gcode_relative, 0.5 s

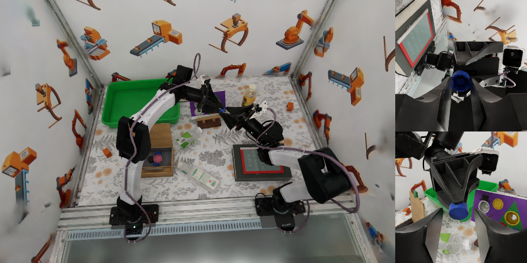R 326 -98 253, 66 68 31, 75 -63 -23, 44. L 347 -75 249, -16 -95 -28, 6 -29 96, 25. Camera -193 27 950, 52 -1 -85, -5 -100 -2

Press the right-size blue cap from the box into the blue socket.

T1 G91 G1 X0.2 Y-0.1 Z0.6 A0.0 B-0.3 C-0.1 S26.1
T2 G91 G1 X0.0 Y0.0 Z0.0 A0.0 B0.0 C0.0 S19.8
